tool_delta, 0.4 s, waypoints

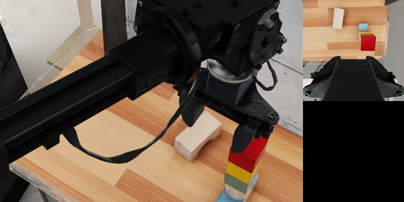R 64 420 251, 0 100 0, 83 0 -56, 46. Camera 609, 0 83 55, 100 0 0

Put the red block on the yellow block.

done
